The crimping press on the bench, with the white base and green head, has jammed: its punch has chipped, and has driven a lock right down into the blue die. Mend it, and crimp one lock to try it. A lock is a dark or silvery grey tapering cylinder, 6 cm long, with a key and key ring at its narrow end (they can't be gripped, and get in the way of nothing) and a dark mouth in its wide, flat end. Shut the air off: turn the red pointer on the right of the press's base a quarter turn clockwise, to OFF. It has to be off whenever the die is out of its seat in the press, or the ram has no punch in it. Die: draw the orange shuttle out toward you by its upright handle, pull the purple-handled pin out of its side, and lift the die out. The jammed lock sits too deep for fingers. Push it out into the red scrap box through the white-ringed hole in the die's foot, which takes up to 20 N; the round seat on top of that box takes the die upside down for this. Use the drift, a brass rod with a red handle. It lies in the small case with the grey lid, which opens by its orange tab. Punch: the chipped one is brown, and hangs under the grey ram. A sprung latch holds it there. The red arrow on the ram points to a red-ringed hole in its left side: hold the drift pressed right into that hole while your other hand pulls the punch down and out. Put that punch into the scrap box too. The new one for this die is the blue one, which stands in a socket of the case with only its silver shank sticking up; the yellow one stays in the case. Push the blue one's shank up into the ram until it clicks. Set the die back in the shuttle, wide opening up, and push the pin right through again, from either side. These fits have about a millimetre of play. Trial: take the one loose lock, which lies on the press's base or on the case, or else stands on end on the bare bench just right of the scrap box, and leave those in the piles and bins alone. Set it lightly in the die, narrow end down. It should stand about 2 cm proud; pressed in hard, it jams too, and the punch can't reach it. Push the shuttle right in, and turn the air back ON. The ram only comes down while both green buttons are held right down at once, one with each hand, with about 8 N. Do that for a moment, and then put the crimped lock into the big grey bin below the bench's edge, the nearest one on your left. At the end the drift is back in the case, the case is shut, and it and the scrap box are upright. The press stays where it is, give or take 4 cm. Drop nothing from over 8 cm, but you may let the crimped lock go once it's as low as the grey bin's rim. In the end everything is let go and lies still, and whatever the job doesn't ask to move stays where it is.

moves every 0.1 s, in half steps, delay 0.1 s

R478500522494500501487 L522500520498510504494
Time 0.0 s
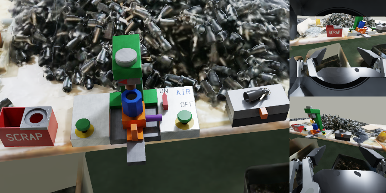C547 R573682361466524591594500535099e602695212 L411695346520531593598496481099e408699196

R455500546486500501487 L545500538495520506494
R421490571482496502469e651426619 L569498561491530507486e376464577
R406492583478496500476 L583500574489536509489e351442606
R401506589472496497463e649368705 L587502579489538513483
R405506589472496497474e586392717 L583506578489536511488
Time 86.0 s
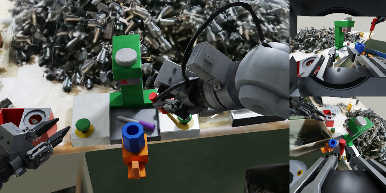C547 R497661391445569548542473587017e614607307 L446681394567509574574498433040e362641261

R601528538487492447490e421384490 L546516526511512493508
R596528543487492447490e409406505 L530512519508508497505
R596538551489492449490 L509504513
R593546557489490449490 L504504504
R595556561487490449490e379472543
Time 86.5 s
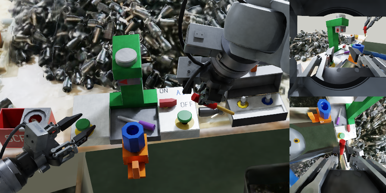C547 R524674401485594532515470594017e590582310 L456684398573501568568501427050e366648272

R592564563487490449490e374492552
R598566568487490447490
R594568565487490449490
R575566553490494459490
R556568542493496469490
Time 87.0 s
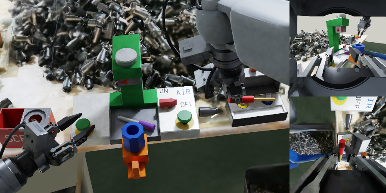C547 R547692415526594520494481598017e564585322 L456684399573501568568501427050e366648272

R528538523495498485490e485544529
R505510507e507518511
R493492505
R494494501
R496496502
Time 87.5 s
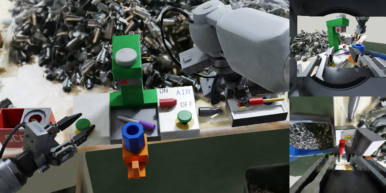C547 R551697418532593518492483598017e560593328 L456684399573501568568501427050e366648272

R496496500
R496496500
R496498500
R496498500
R496496500
R496496500
R496496500
R496498500
R496498500
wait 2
R498514500502498498490
R500532500
R498538496500498498490
R500534496
R500524500e513520509
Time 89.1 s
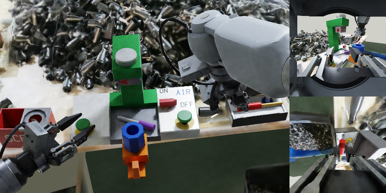C547 R551702418533592520491482598017e560595329 L456684399573501568568501427050e366648272

R500520500e515520507
R494514495
R496504500
R498500500500498500514
R500500500500498498508
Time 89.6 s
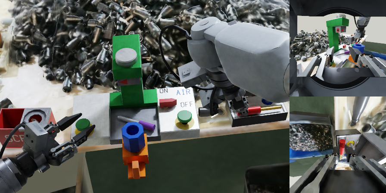C547 R551706418533592520490482598018e562597330 L456684399573501568568501427050e366648272

R498500500500500500506
hold
hold
hold
R489476493
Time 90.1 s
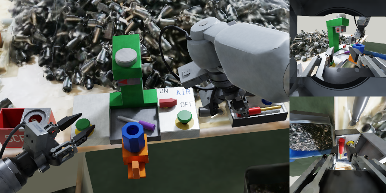C547 R551705418534592520490482598025e563596329 L456684399573501568568501427050e366648272

R479450488
R485442493505508513500
R498448496508516525500
R522466500511526533500e593490477
R526480504512530539500e603502474
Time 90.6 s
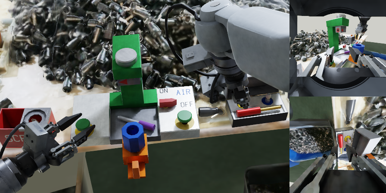C547 R550694417522595522504477597025e572592325 L456684399573501568568501427050e366648272

R528492505510528543500
R529488507510528541500
R529488507512530541500
R529486507512530541500
R528490503510528541500e577512455
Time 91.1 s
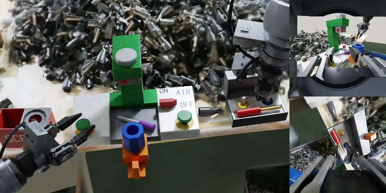C547 R558692419495596529537475590025e595595317 L456684399573501568568501427050e366648272

R528492505512528541500e569510454
R534500503512530537500
R532510501510530539500
R518514498510528541500
R520516498510528541500
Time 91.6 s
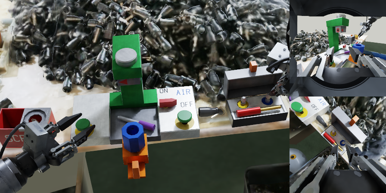C547 R566691421469583546570487571025e616604304 L456684399573501568568501427050e366648272

R516514498509526537500e546532458
R514512499507522531500e533522465
R512510497506514519500
R510508497505510515500
R498504498501504508500
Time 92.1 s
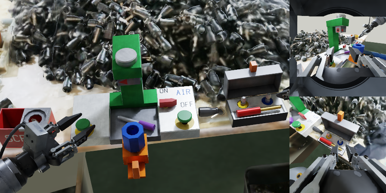C547 R570693421459571557582502557025e625612296 L456684399573501568568501427050e366648272

hold
hold
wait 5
R489518515
R475538528
R479538526
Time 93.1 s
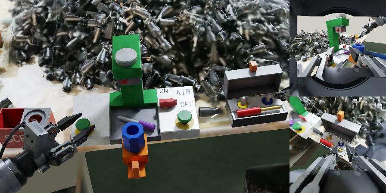C547 R567697424458571557582503557025e624613298 L456684399573501568568501427050e366648272

R490528521500502498500
R494518522
R490518517
R497510512
R502504504
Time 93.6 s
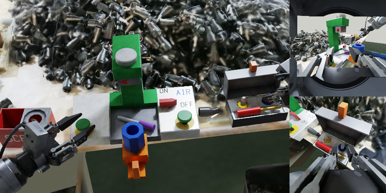C547 R564702428459571557583502556025e620614304 L456684399573501568568501427050e366648272

R504498502500500500475
R502498502500500500475
R502498502500500500485
R502498500500500500489
R502498500500500500489
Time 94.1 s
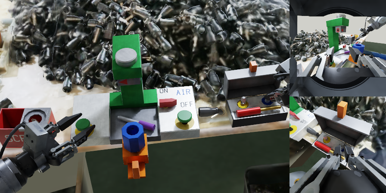C547 R564702428459571557583502556012e620614304 L456684399573501568568501427050e366648272

R502498500500500500489
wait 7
R500486500
R500470500
R500460502
R498460502
R496442500
R494424499
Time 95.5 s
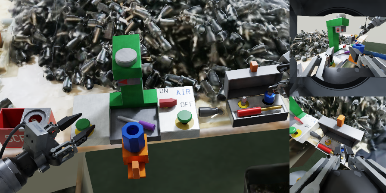C547 R565693428460572557583502556012e620611303 L456684399573501568568501427050e366648272

R459422490
R426436477
R389458461502494502490
R376472456502492502490
R372480452500494500490e477470512
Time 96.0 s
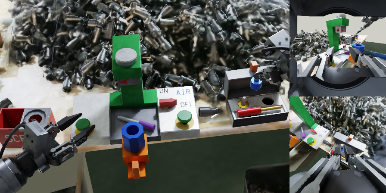C547 R551679424459571558583502556012e620606301 L456684399573501568568501427050e366648272

R372478454502494500490e470464515
R374478454502494500490
R378484452500494500490
R374478454502494500490
R374478454502494500490
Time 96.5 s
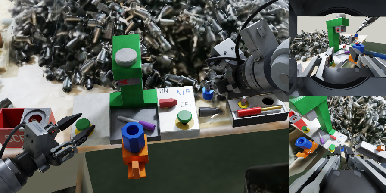C547 R521674414458570557582502558012e612599305 L456684399573501568568501427050e366648272

R373484460
R372488468
R369498479
R370506490
R382512499
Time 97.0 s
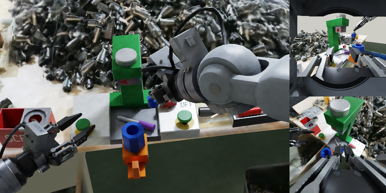C547 R489671406456570557580502560012e596593315 L456684399573501568568501427050e366648272

R389516503
R411522506
R429524505
R455520506
R466514501
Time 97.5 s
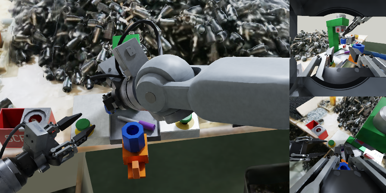C547 R465676407456570557580501560012e577594325 L456684399573501568568501427050e366648272

R484506502
R492502499
hold
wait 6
L517500512504482498494
L534500525508464497494
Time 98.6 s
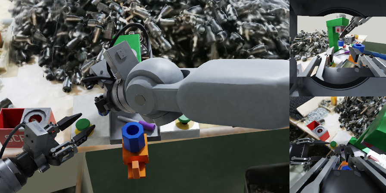C547 R463676407456570557580502560012e574595326 L455684400570500571571502430049e366648273

L555504511505476494494
L545502510502486496500
L520500518502492498500
L519500514e509520513
L510500519e507518509
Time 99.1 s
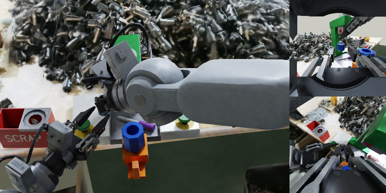C547 R463676407456570557580502560012e574595326 L464684406557495582582502443043e369652279

L510500519
L507500511
L500500504
L496500502500498500460
L498500502500498500460
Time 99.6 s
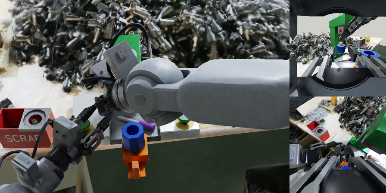C547 R463676407456570557580502560012e574595326 L465684408557495582582502443031e371654281

L500500500500500500469
L500500500500500500477
L500500500500500500477
L500500500500500500477
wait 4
R500502500500498500523
R500502500500498500523
R502500500500500498519
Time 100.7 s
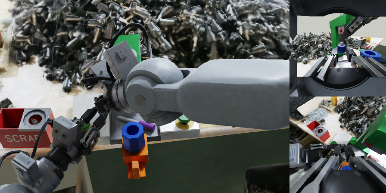C547 R463677407455570556580502560028e574595326 L465684408557495582582502443025e371654281

R504500502500500498506
hold
hold
hold
R511484489
R520468478
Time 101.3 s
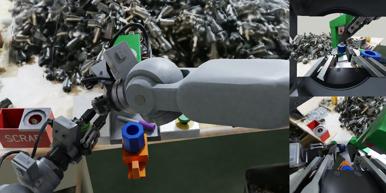C547 R464676407456570556580502560033e575594326 L465684408557495582582502443025e371654281

R547458468501494494500
R568458462501486488500
R603470476502474476500
R624490484501466468500
R637498497501466466500 L523502516498512502490
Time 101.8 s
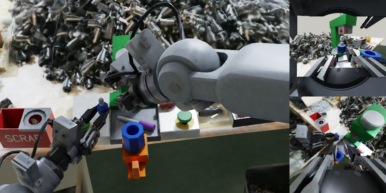C547 R484668399458577549566489574033e588587316 L465684408557495582582502443025e372654283

R635498499501466464500e528452442 L543504534496524502490
R633500517501468466500e509452453 L542500548498524502490
R635502537503470466500 L535502552498522504490
R629514559501474470506 L537506550496524504490e541520552
R618516572500476474506 L537502552496524502490e549522555
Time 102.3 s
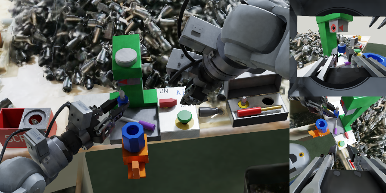C547 R516670403469588537533473590035e593581308 L480685416576500565565501424025e378656293

R613518583502476474509 L512502537498510500490
R612522585500478474506e463512535 L490504519
R612524587500478474508e464524543 L489500505
R612522587502478474505 L496498502
R599520576502482478506 L496500502
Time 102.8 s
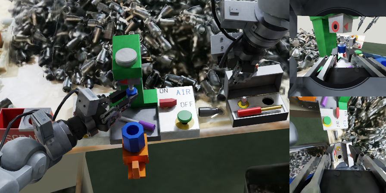C547 R540675421480593532506469595045e586584314 L482686420579500562562500421025e383658298

R586516567502484480500 L496500502
R562512550501488486500 L496498502
R545508536501494490500 L496500502
R524504518501498494500
R509502507e508510503 L496500502
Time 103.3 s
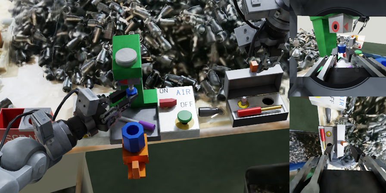C547 R557679434489594531491468594050e581592323 L482686421579500562562500421025e383658298

R504502500e510506499
hold
hold
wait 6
R501520506502500500500 L500494500
R501540512504500500500 L500488500502502502490
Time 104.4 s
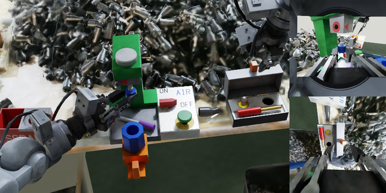C547 R557679435489594532491467594050e581594323 L481686421579500562562500421025e383658298

R499546510 L500488500
R497538506502500498500 L500492500
R497528510
R495528506
R498520504
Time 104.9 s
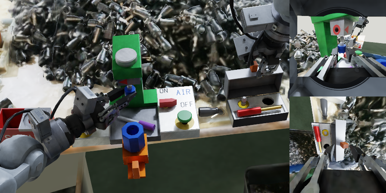C547 R557689437490594533491466594050e581597325 L481684421579500561561501421025e382657298

R500504504
R500498504
hold
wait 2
R500498484502498502500 L502496500
R503496466 L502492500
